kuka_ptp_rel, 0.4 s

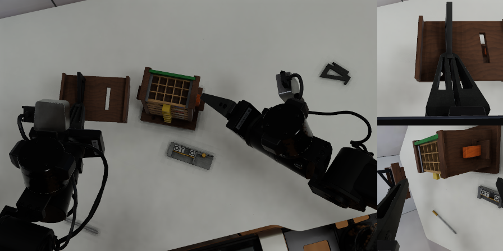R joints 41 91 -52 -7 -3 81, 310 -76 149, 66 50 -55, -33 -47 -82, 96. L joints -30 88 -55 -5 12 -7, 363 161 174, 83 -25 -51, -29 -96 0, 6. Camera 160 20 839, 19 -5 -98, -24 -97 0

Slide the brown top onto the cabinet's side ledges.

R: GRIP(96.3)
L: PTP_REL {A1 -10.94, A2 -1.42, A3 0.13, A4 2.76, A5 7.58, A6 -3.71}
L: GRIP(0.0)
